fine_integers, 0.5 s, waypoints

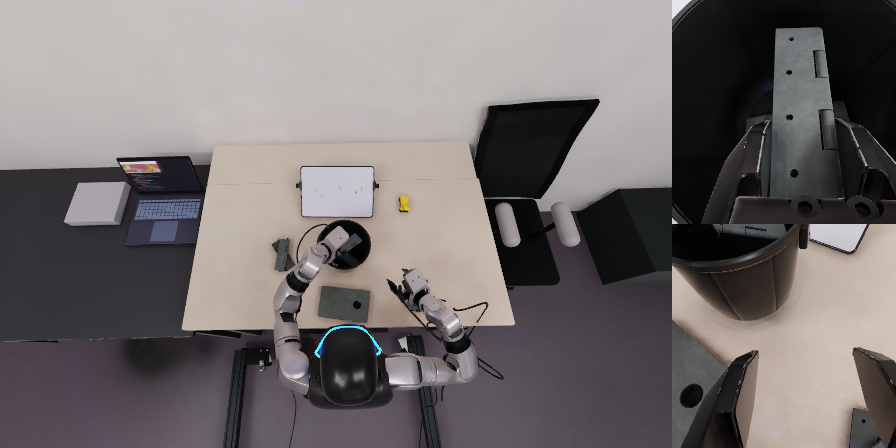R 262 -172 154, 72 44 -54, 51 -86 -3, 55. L 366 -2 142, 38 -50 -78, -78 -62 2, 37. Camera 48 17 1081, 40 0 -92, -4 -100 -1
26222,-17194,15433,-24478,-6524,-13340,5501,36609,-186,14167,24382,-11642,8526,3707

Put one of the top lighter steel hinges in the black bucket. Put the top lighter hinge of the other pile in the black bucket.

22160,-22606,9026,-28080,2332,-15473,5550,37259,-585,7497,26373,-12406,5289,1918
